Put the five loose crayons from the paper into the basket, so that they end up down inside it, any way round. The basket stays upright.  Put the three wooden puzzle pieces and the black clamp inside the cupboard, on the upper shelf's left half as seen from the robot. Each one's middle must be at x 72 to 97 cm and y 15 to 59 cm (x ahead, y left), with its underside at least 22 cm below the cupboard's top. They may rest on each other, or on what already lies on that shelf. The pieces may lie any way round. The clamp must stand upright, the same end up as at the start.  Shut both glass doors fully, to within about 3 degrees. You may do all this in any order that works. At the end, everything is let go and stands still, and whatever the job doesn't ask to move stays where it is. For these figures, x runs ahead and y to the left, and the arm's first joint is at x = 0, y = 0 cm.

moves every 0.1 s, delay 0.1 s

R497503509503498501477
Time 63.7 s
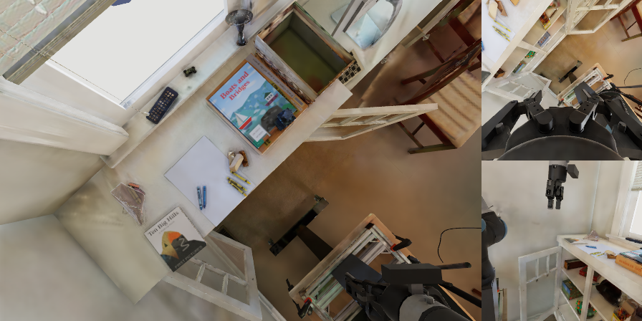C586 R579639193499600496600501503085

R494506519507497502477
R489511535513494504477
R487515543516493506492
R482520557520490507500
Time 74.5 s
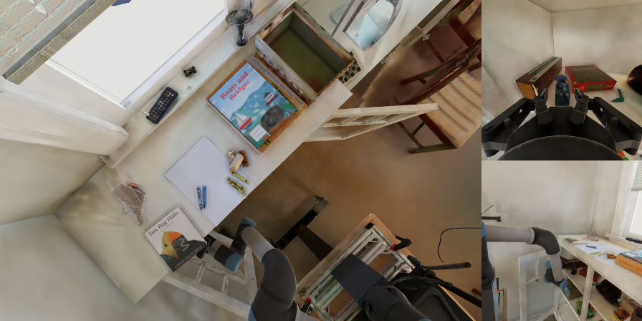C586 R436778185416535542545499589058

R561461478497503496485
R553446490496505494486
R547438498496507493500
R541432505494507492500
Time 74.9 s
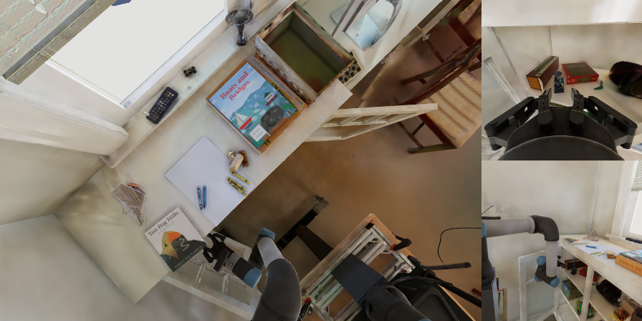C586 R458764178420541544548500587044

R539431507494508491500
R537431511494510492500
R538431513494513493500
R537431518494518497500
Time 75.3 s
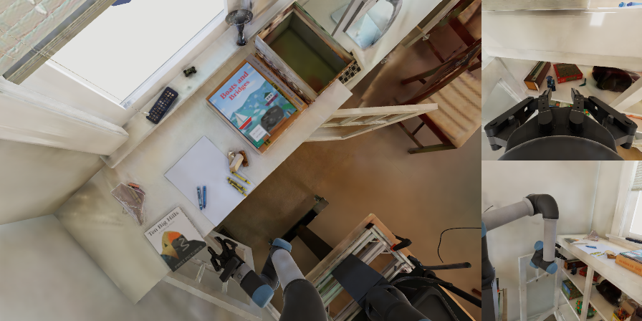C586 R473740180431553549558500582044

R537431520494521498500
R536432524495526501500
R536433525495528502500
R535435530495531503500
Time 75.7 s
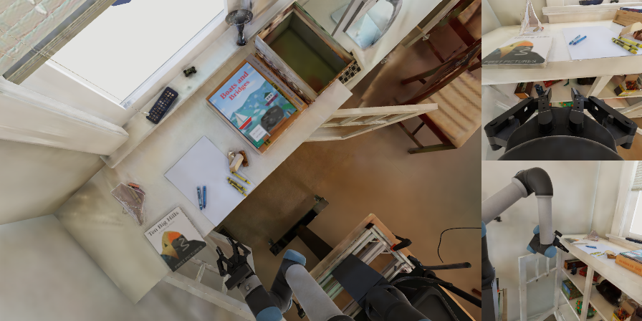C586 R486716188447558562578504562044

R534436533495532503500
R525446545495534503500
R518456555495535504500
R503475568495535504500
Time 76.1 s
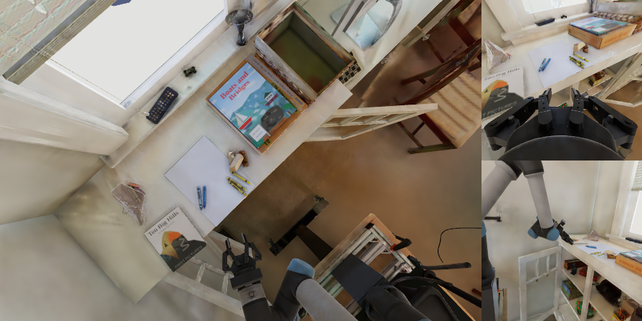C586 R497695202474562574596510526044

R495487573495534504500
R487497577495532503500
R487500576495531503500
R488502569496528503500
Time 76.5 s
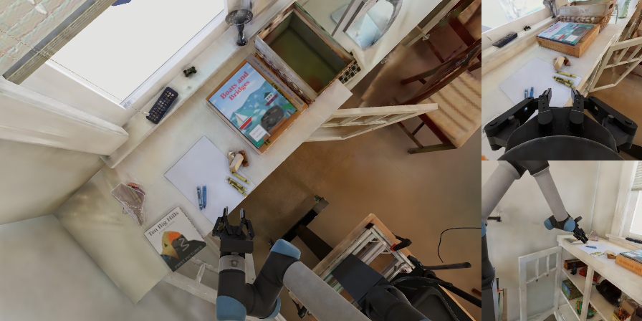C586 R495690227503566575598514483044

R490503561497525502500
R493503544498518501500
R495503532498513501500
R498502515499506501500
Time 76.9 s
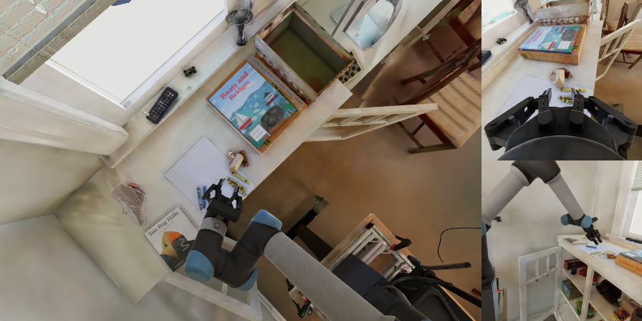C586 R491691248522569569588515456044

R499502507
hold
hold
hold
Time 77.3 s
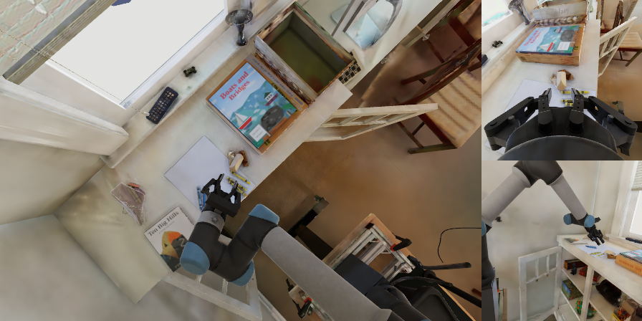C586 R491691250524570567587516453044

hold
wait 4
R502503505
R505507510
R509513520
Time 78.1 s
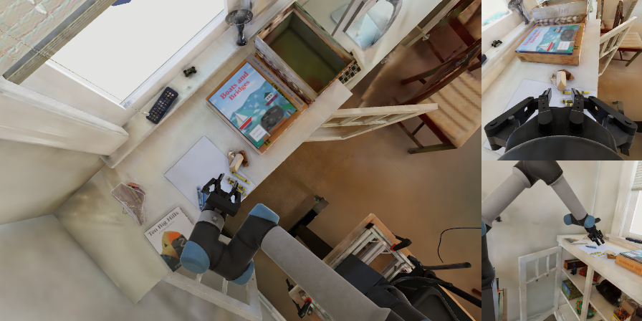C586 R491692251524570567587516452044

R511517525
R511519525
R509517520
R506513515
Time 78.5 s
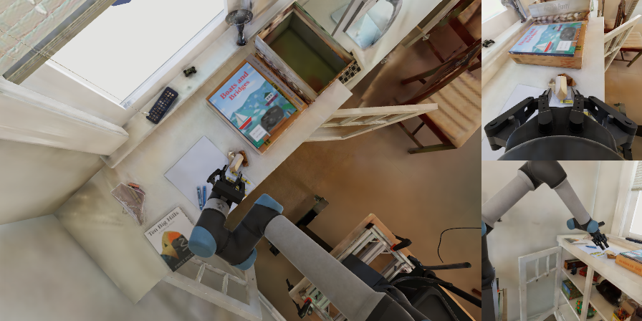C586 R495698259525570567587515452044

R504510511500499500500
R502506507
R501504504
R501503501
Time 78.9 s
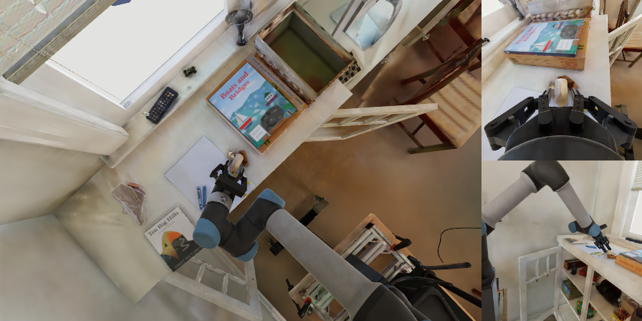C586 R496701263524570567587515453044

hold
R500500500500500500460
R500500500500500500460
R500500500500500500460
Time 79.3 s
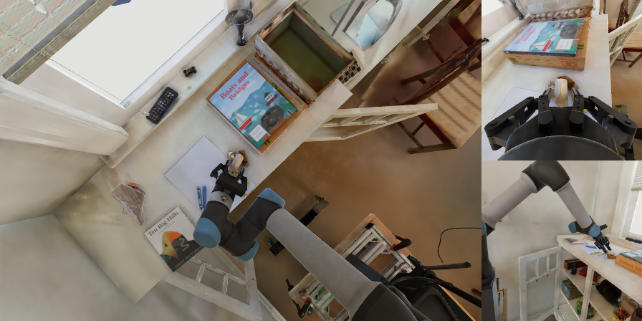C586 R496701263524570568587516453037

R500501500500500500470
R500501500499500500470
R500500500499500500470
hold
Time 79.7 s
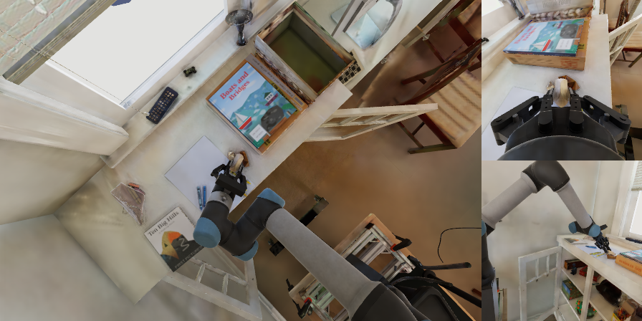C586 R496701263524570567587515453030

hold
hold
R500491500
R500483500
R501469495500498500490
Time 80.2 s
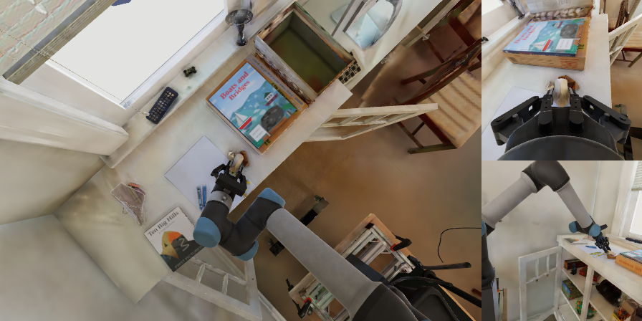C586 R496700263524570567587515453030

R502461490501497500490
R506466471501491500490
R509478455501488500490
R514490436500482501490
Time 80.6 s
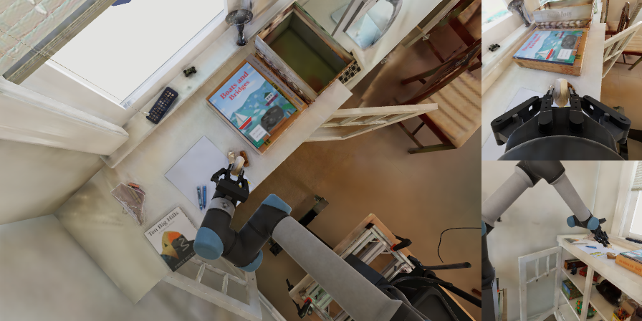C586 R498690257520570568590515458030

R515493428500480501490
R516495422500478501490
R516495422501478500490
R514498422501477500490
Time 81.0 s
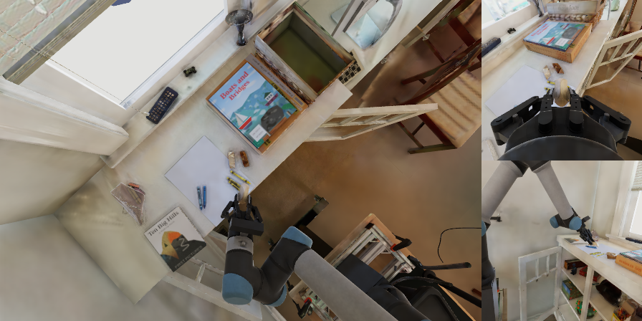C586 R504689232503570571597515482030

R512501422501476500490
R501515431500475501490
R491527440500475501490
R475546457500476501490
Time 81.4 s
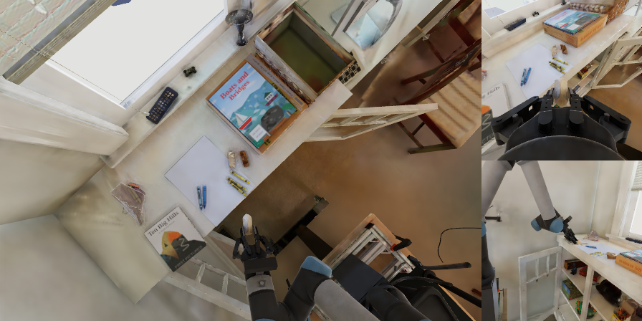C586 R507693206481570569598515511030

R467557467500476500490
R460565477500477500490
R460566479500477500490
R459567482500479500490
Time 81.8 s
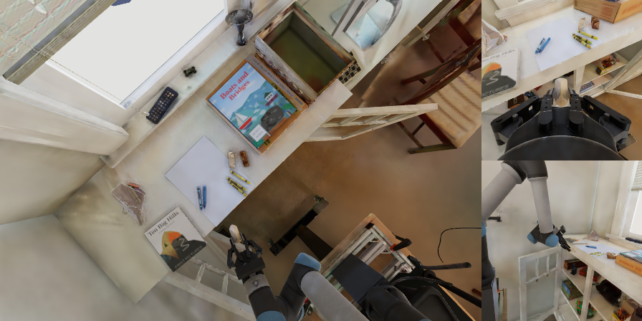C586 R496713194462570560591515540030

R459567482500479500490
R460568486501481500490
R462569490501483500490
R465571498500488500490
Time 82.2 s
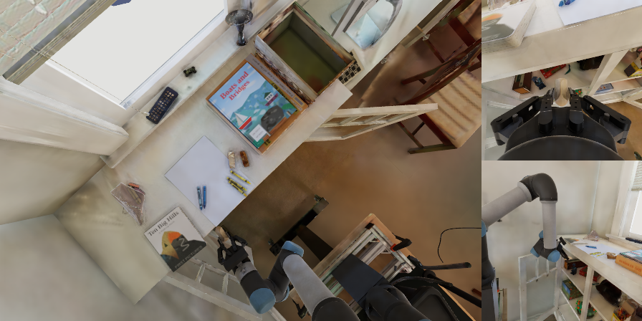C586 R481738189448570549578515561030

R467572502500492500490
R471573509500496500490
R473574512
R472571517
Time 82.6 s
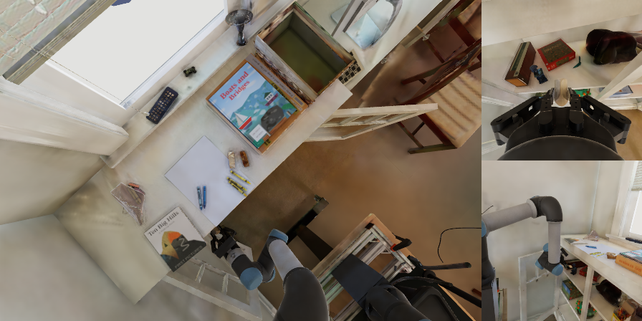C586 R470765190444570544572515568030

R470570519
R461559528
R454551533
R451532536
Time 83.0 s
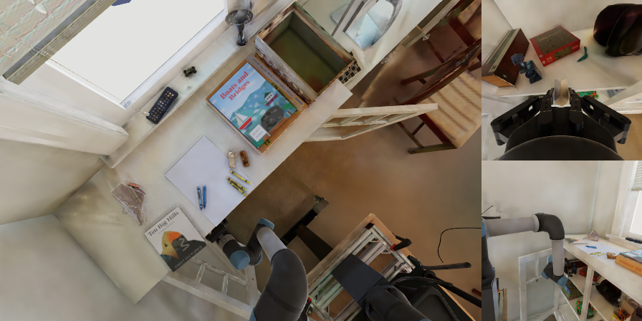C586 R458788198444570543572515568030

R455521534
R468512525
R479513516
R492514506
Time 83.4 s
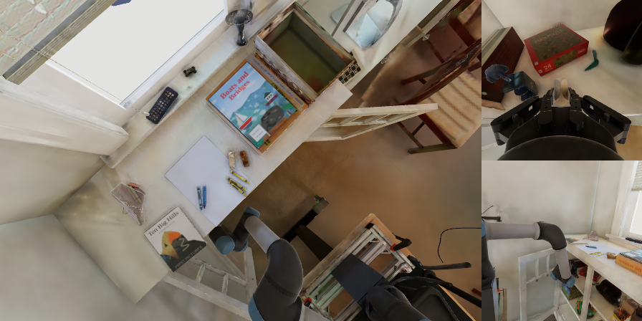C586 R443796209444570543572515568030

R496514503
R500509501
R500504501
R500501500
